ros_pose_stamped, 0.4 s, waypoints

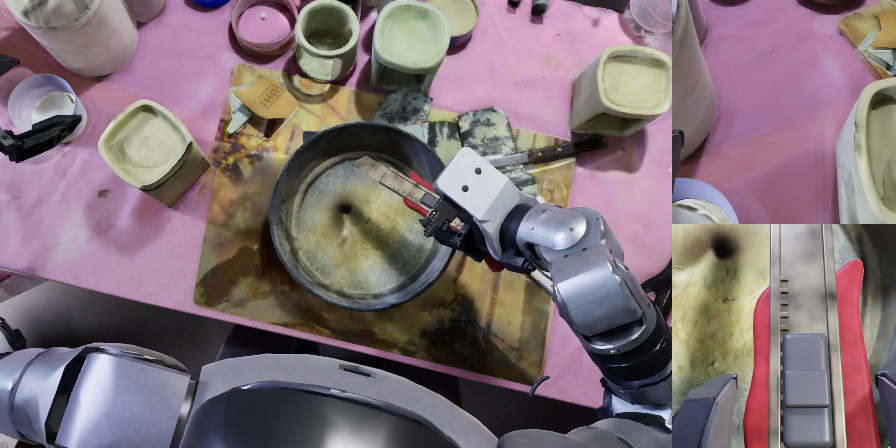R 230 -62 99, 22 58 -79, 92 -39 -3, 41. L 232 338 180, 68 -41 -61, -49 -87 4, 81. Camera 82 14 729, 16 4 -99, 23 -97 0
right_pose: {position: {x: 0.2304, y: -0.0620, z: 0.0994}, orientation: {x: -0.791, y: -0.517, z: -0.265, w: 0.192}}
right_gripper: {position: 0.0405}
left_pose: {position: {x: 0.2322, y: 0.3382, z: 0.1802}, orientation: {x: 0.870, y: -0.218, z: 0.423, w: 0.128}}
left_gripper: {position: 0.0814}

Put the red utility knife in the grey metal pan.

right_pose: {position: {x: 0.2393, y: -0.0493, z: 0.0816}, orientation: {x: -0.798, y: -0.523, z: -0.245, w: 0.173}}
right_gripper: {position: 0.0149}
left_pose: {position: {x: 0.2322, y: 0.3381, z: 0.1803}, orientation: {x: 0.870, y: -0.218, z: 0.423, w: 0.128}}
